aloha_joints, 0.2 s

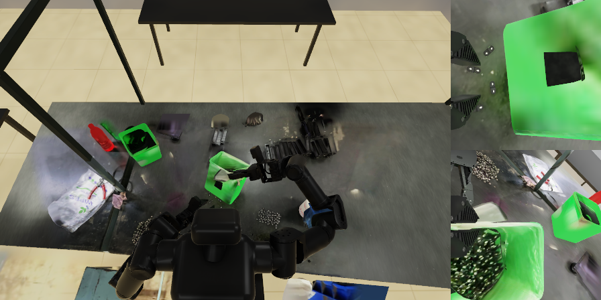R joints -36 -55 22 -117 -108 71 -4, 397 -69 235, 13 78 -61, 71 -50 -50, 7. L joints 23 30 -18 -154 15 70 -3, 297 46 60, 54 -46 -70, -65 -76 0, 41. Camera -81 -28 1338, 49 -1 -87, -1 -100 1
[0.397, 0.518, -0.322, -2.681, 0.265, 1.219, -0.049, 0.38, -0.637, -0.959, 0.393, -2.037, -1.878, 1.235, -0.073, 0.06]

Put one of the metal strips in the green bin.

[0.239, 0.374, -0.471, -2.564, 0.227, 1.318, 0.048, 0.37, -0.638, -0.959, 0.396, -2.035, -1.879, 1.239, -0.074, 0.00]
